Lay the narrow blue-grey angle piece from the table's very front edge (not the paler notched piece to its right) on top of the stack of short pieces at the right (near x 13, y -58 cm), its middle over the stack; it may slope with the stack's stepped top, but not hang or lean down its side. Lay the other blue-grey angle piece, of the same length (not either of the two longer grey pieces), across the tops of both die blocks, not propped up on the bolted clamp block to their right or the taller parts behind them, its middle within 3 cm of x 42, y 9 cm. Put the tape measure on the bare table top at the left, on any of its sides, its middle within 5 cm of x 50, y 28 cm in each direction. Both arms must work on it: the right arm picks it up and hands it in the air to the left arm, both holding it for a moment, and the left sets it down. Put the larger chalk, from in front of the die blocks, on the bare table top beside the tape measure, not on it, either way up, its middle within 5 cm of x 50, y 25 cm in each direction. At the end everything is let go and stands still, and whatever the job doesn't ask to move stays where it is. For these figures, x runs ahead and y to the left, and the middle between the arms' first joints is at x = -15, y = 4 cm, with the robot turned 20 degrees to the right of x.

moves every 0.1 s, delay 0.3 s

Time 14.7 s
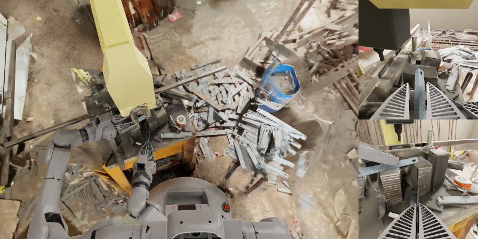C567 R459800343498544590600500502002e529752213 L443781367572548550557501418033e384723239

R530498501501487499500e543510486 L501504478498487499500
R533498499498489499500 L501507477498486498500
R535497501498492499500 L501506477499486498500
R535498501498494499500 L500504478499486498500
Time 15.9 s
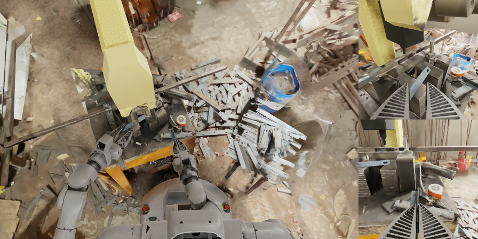C567 R498798347474544586596499529002e567759203 L439777351531545584594502465033e401732196

R533502500499501500500 L502514485500485499500
R533502500499502501500 L501513486501485500500
R532501500 L501514491501485500500
R532501500499501500500 L502516495501485500500
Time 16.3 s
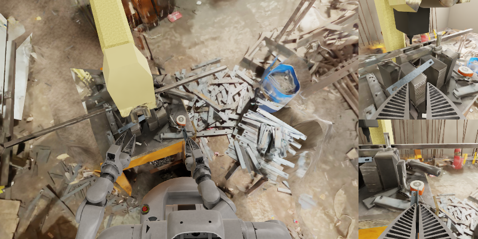C567 R511799348476546586596499527002e573757201 L440783345515545588599501483033e411736188

R533502500 L502517501501486500500
R533503501499501500500 L502518505501486500500
R532505502499502501500 L501516506501486500500
R531506503500503501500 L500513506502486500500
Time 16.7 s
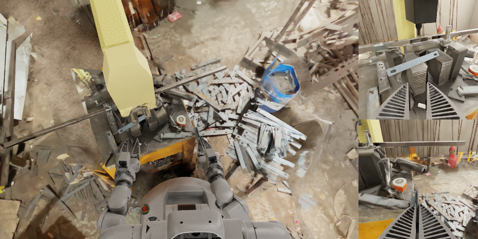C567 R528801350479547586597499525002e578755198 L443792343494545589600501506033e423743186

R531508504500503501500 L499511506502486500500
R531509504500503501500 L500510505501486500500
R532508505500503500500 L499508505501486500500
R533509505500503501500 L499506504502486500500
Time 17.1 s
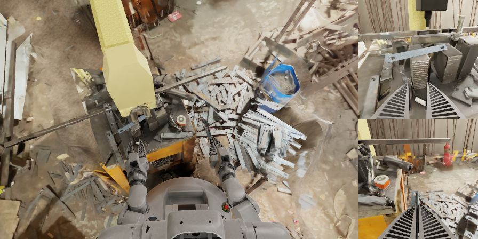C567 R540803351482547586598500521002e581754197 L444798344479544587597501523033e432750190

R533508505500503501500 L499505504502488500500
R533509504500503500500 L500505504501489499500
R532508505500503501500 L500504503501491499500
R532508506500504501500 L500503503501493500500
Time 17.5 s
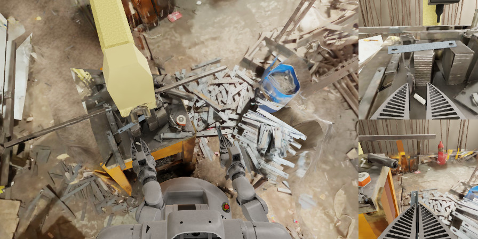C567 R554806354486547587599499516002e582753197 L445802345463543583592501540033e444756196

R533508506501504501500 L499502502501496500500
R533507506501503501500 L499501502501497500500
R534507507501503500500 Le513499499
R533506508501503500500 Le512499497
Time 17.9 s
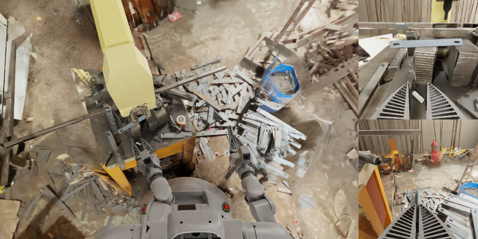C567 R570811356491548588599500510002e584753198 L445804346456543579587500549033e451759199

R533505509501503501500 L498500499
R533505509501504501500 L498501498
R534505508501504501500 L498501498
R534504509501503501500 L498500499
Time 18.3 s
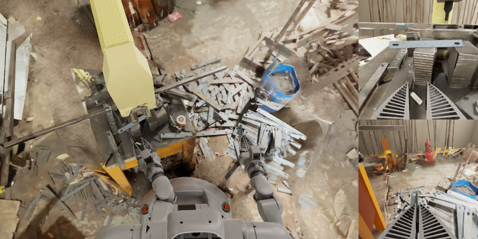C567 R582815358495548588600499506002e585754200 L446804347455542579587499550033e454759200

R534504509501503500500 L498500499
R534504509501503500500 L498500499
R534504509501504501500 L498500499
R534504510501504501500 L498500499
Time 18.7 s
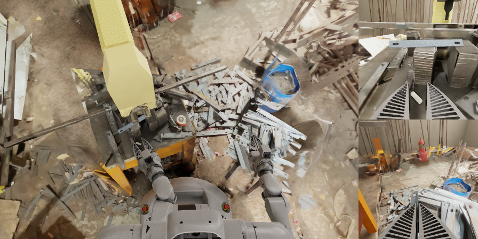C567 R598819361500548588600499500002e586756204 L446804347455542579587499550033e454759200

R534504510501503500500 L498500499
R535504510502503500500 L498500499
R534503510502503500500
R533503509501504500500
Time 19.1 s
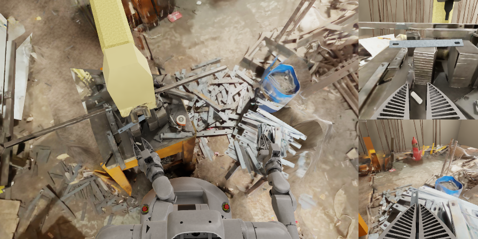C567 R610822363504548587600499496002e588758208 L445804346455542579587500550033e454759200

R529501509501503501500
R526501509502502501500
R523501508502502500500
R520501508
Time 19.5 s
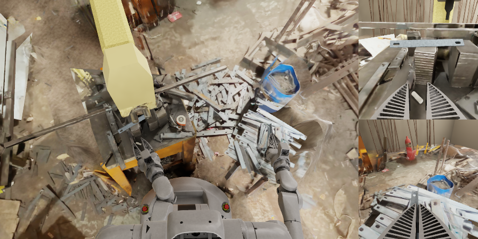C567 R624826366508548587600500491002e590759214 L445804346455542579586500550033e454759200

R516501507501501500500
R514502507
R508499506
R506499505
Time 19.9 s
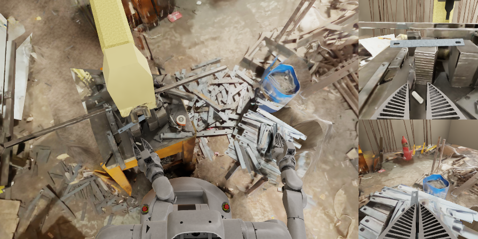C567 R632829367510548587599499489002e591760218 L445804346455542578586500550033e454759200

R505501505
R504501504
R501500504
R501501504
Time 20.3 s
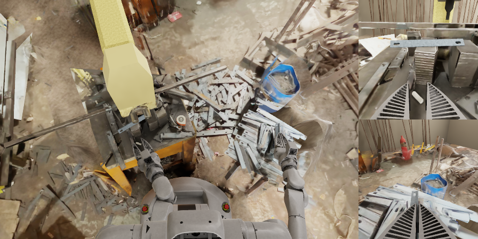C567 R634831368511548587599499488002e591761220 L445804346455542578586500550033e454759200

R501500504
R501500504
R500501504
R500500504
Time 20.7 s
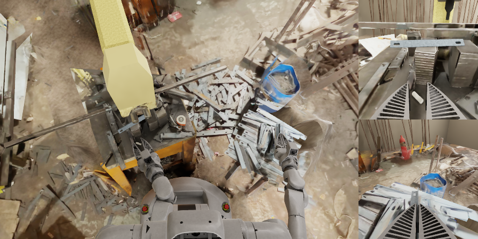C567 R635833368511548587599499488002e591761221 L445804346454542578586500550033e454759200

R499499503
R499499502
R499499502501500501519
R499499502501500501519
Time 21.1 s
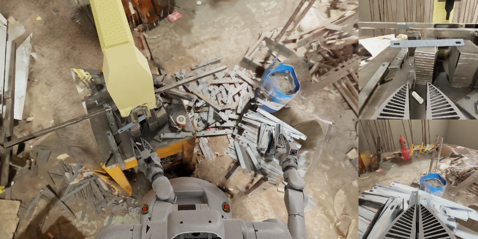C567 R635834368511548587599499488002e591761222 L445804346454542578586500550033e454759200

R498498502501500501512
R498498502
R498499502
R499499502
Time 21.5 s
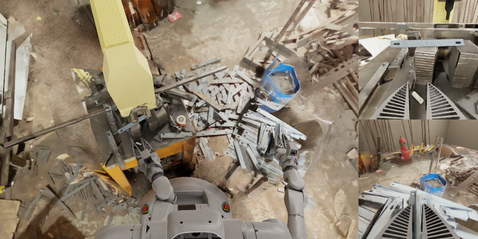C567 R636834368511547587599499488018e591761222 L445804346454542578586500550033e454759200

R499498502
R498498502
R498499502
R499499502
R499498502
R499498502
R499499502
R498499502
R499498502
R498494501 L499504501
R498489500 L498508502
R496481497500499500540 L500511501
R493477495500498500540 L503510500
R483479497499494499532 L503509500
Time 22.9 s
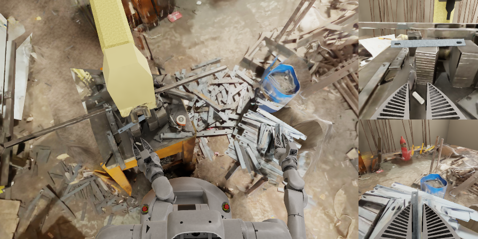C567 R634832368510547588599500489019e591761220 L444805346454542578586500550033e454759200

R475484499499492499515 L503507500
R469485501499490500507 L503506500
R467487502498489500500 L503505499
R467486503499489499500 L502504500499501499495
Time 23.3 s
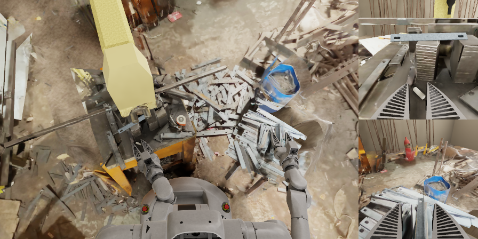C567 R628824367504548588600498496068e594758216 L444808346454542578586500550033e454759200

R467486503499489499500 L502504500499501499495
R465488502498489499500 L502504499499500500491
R465487502498488499500 L501504499499500500491
R465487503499488500500 L501504499499500500491
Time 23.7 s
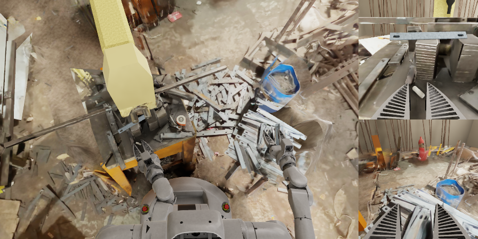C567 R615819368492549587599497511069e598755214 L445808346455542579587500550028e454759200

R465487503499489500500 L501504499499500500491
R465487503499489500500 L499498498499500500492
R465487502499488500500 L497493498499500500493
R465486503499488499500 L495486497499500500495
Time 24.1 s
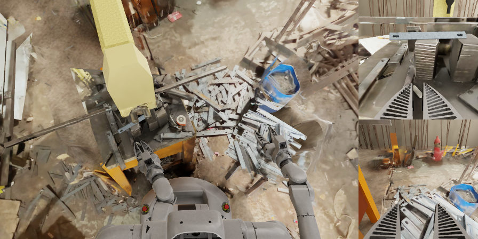C567 R599813368478552583596496528069e604752215 L445808346454542579587500550012e454759199

R465485505499489499500 L493482496499500500495
R464484505499489500500 L496489497
R465483505499489500500 L500498498
R465484506499489499500 L501502499
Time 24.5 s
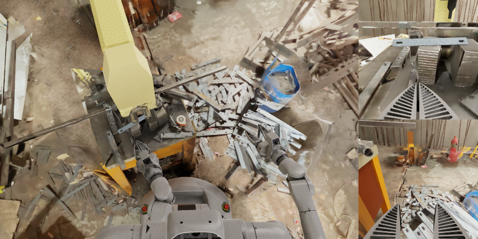C567 R587810368467554578591496542069e608750218 L443803345454542578586500550000e453759199

R464485506499488499500 L501502499500501500505
R464487507499488500500
R465488508500489500500
R466488509500489499500
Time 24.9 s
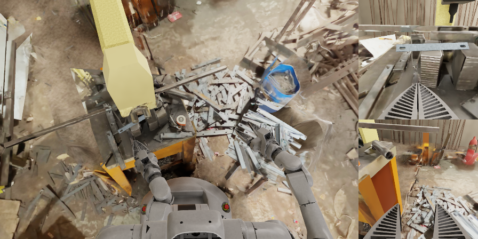C567 R571805369454557569582496557069e612749226 L442802345455542579587500550000e453758198

R467489509500489499500
R467488510500489499500
R467488510499489499500
R468487511500489499500
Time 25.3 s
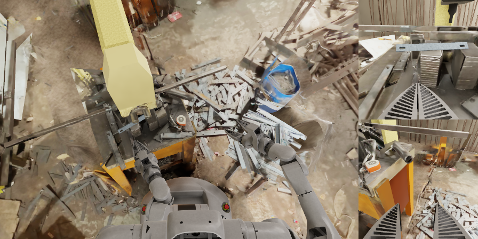C567 R556803369445558560572497570069e615748235 L442802345455542579587500550000e453758197

R469486511501489499500
R469487511500489499500
R468486512500489499500
R469484514501489499500
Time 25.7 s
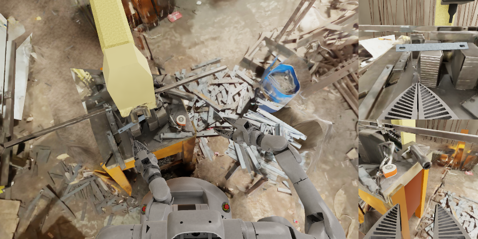C567 R543802370437560550561497579069e615748246 L442802345455542579587500550000e453758197

R468484513501490500500
R468484513500490500500
R467486512500490500500
R470487514501492500500
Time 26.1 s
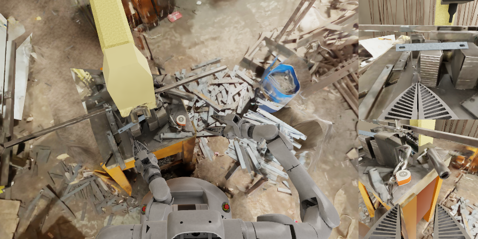C567 R528800371431562536545499589069e612748260 L442802345455542579587500550000e453758197

R472490512501493500500
R475493510501494500500
R476495509501495500500
R479496507500495501500
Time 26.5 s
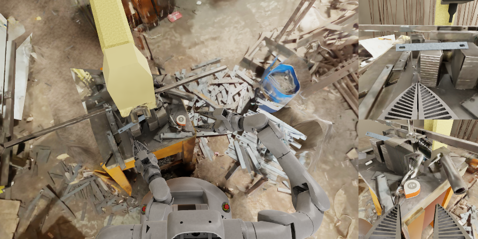C567 R516799373428563528535499594069e607749271 L442802345455542579587500550000e453758197

R481496506500495501500
R483496506500495500500
R484496505500495500500
R491494506501497501500
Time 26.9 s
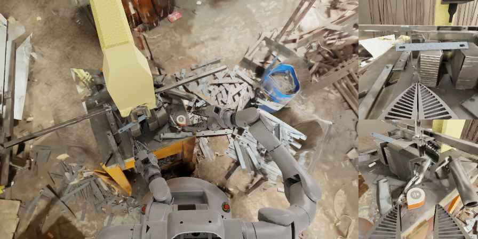C567 R508800374426564522528500596069e602749277 L442802345455542579587500550000e453758197

R492494504501497501500
R491497502500496500500
R492496503500497500500
R493495504501497501500
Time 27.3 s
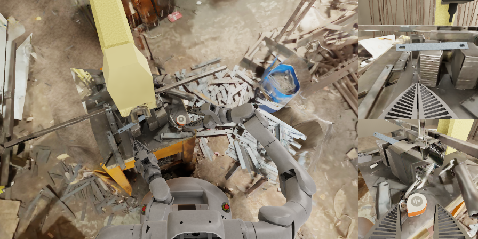C567 R504801375426564518524500597069e599749281 L442802345455542579587500550000e453758197

R493497502500497501500
R494497502500497500500
R494496503
R493495503501498501500
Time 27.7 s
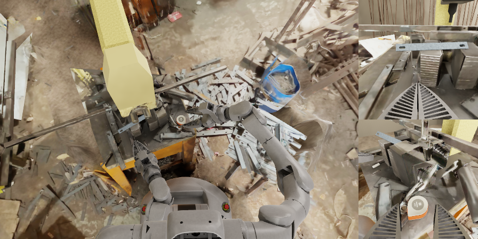C567 R502801376425565515520500598069e597748284 L442802345455542579587500550000e453758197

R495496501
R496497501
R496497501
R496497501
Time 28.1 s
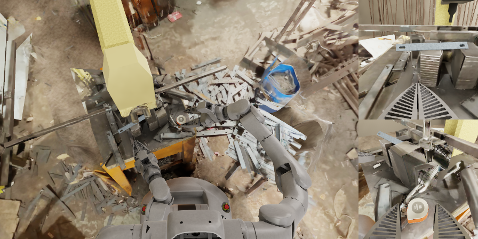C567 R501801376425564514519500598069e596748285 L442802345455542579587500550000e453758197

R498497501
R499497501
R499497501
R499497501
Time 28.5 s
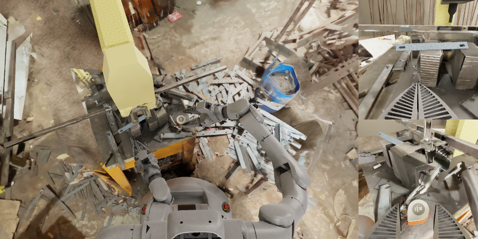C567 R500801376425564514518500598069e596748285 L442802345455542579587500550000e453758197

R499497501
R499497501
R499498500
hold
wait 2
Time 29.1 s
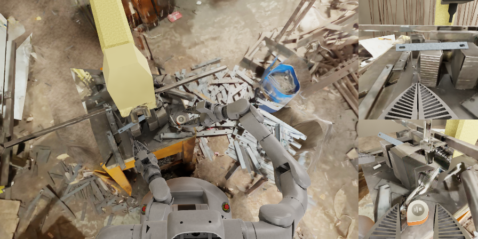C567 R500801376425564514518500598069e595748286 L442802345455542579587500550000e453758197

R497503501 L501500501500500500524
R496508501 L501501501500500500524
R497512501 L502502502500500500515
R499514501 L503501504
R499514501 L504501505
R498513500 L504501505
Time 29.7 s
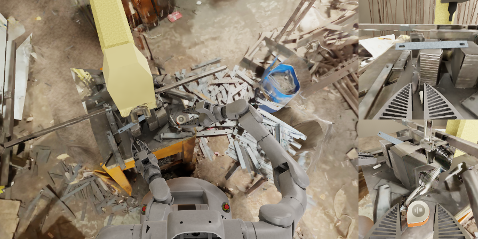C567 R499803376424564514518500598069e594749286 L443803345455542579587501550023e453758198

R498510500 L503500504
R499508499 L502499503
R500505499499500500495 L501502503
R500504499499500499495 L500506503
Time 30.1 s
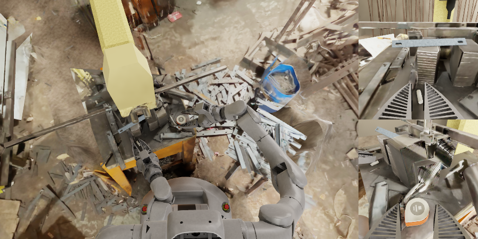C567 R498807377424564514518500598069e593750286 L444805346455543579587500549023e453759199

R500502499500499499491 L500507501
R500501500500500500491 L501507500
R500500500500500500491 L501506500
R500501500500500500491 L501505500
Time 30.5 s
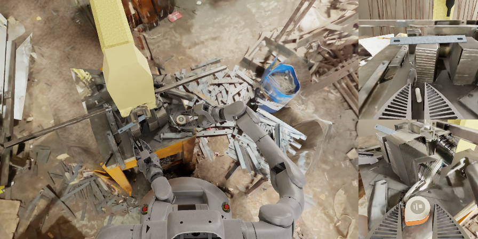C567 R498808377425564513517500598060e592750286 L444807346455542579587501550023e453759200

R501496500500500500491 L501503500
R502491500500500500491 L501504500
R504483500500500500495 L501503500
R506479500500500500495 L501503499
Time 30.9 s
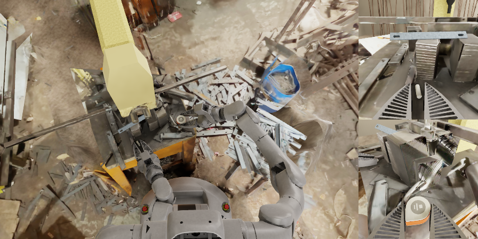C567 R498808376425564513517500599051e593749286 L444808346455542579587500550023e453759200

R505486500500501500495 L501503499
R503494501500501500505 L501503500499500500495
L501503500499500500495
L501503500499500500491
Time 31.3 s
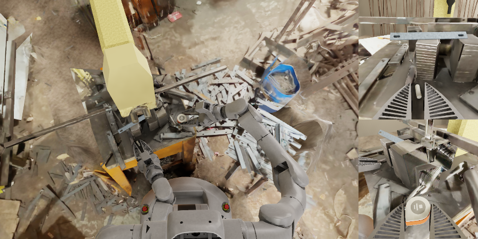C567 R499801376425564513517500599051e594748286 L444808346455541579587500550022e453759200

L501503499499500500491
L501503499499500500493
L501503499499500500495
L499497499499500500495
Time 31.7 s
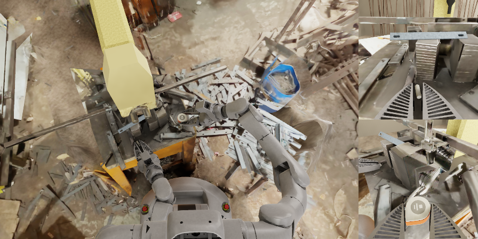C567 R499801376425564513517500599051e595748286 L444808346455541579587500550011e453759200

L498493498499500500495
L498493498500500500495
L498494498500500500495
L498493499500500500505
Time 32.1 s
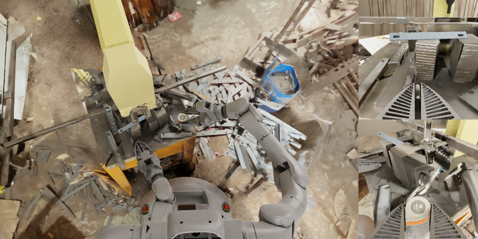C567 R500801376425564513517500598051e595748286 L444807346455542579587500550008e453759199

L498493499
L498494498
L498495498
L498495499
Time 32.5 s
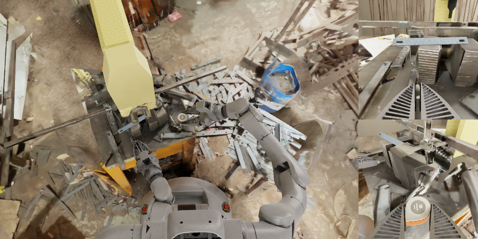C567 R500801376425564513517500598051e595748286 L443804345454542579587500550008e453759198

L498495499
L499496499
hold
hold
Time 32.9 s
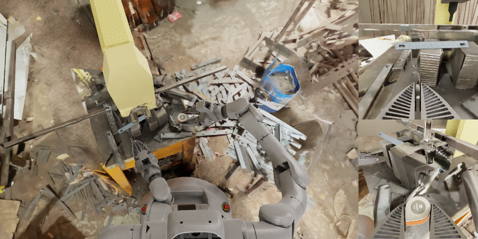C567 R500801376425564513517500598051e595748286 L442803345455542579587500550008e453758198

hold
hold
hold
hold
R498499497503499500500 L496499501
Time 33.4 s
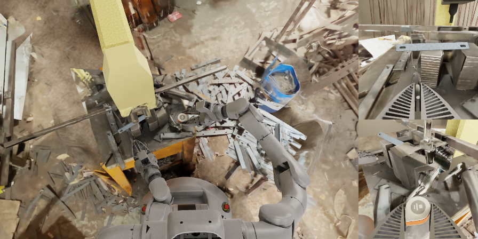C567 R500801376425564513517500598051e595748286 L442802345455542579587500550008e452758197

R497497493505498499500 L491498502499502500500
R495494485511497497500 L481496505500504500500
R494491481516496496500 L474494507500505500500
R492493474517494496500 L471493508500506500500
R492492473517494496500 L470492508500506500500
